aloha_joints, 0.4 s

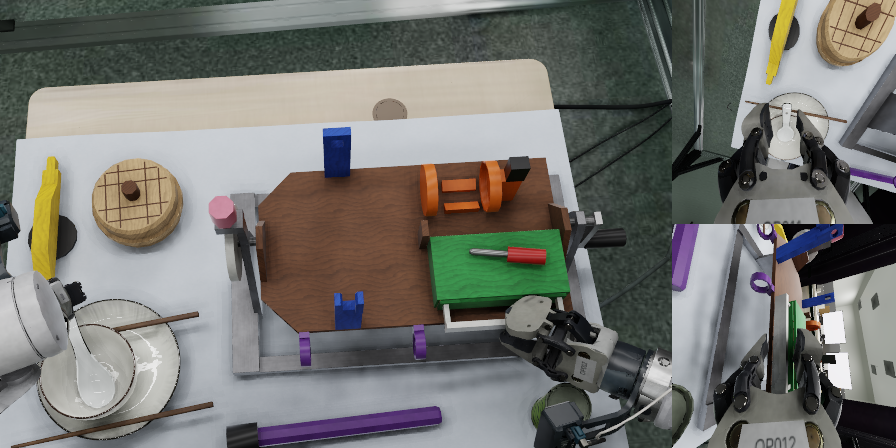R joints -21 -2 -24 -122 -102 14 -18, 341 -152 143, 50 83 -23, 42 0 91, 35. L joints -19 -17 43 -117 -32 51 -23, 410 377 132, 39 15 -91, 35 -94 0, 33. Camera 129 62 1014, 37 -3 -93, -7 -100 0
[-0.340, -0.290, 0.756, -2.035, -0.564, 0.886, -0.410, 0.26, -0.361, -0.031, -0.425, -2.126, -1.782, 0.238, -0.310, 0.28]

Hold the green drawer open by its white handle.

[-0.312, -0.302, 0.758, -2.021, -0.569, 0.860, -0.374, 0.27, -0.360, -0.031, -0.424, -2.121, -1.781, 0.233, -0.321, 0.00]
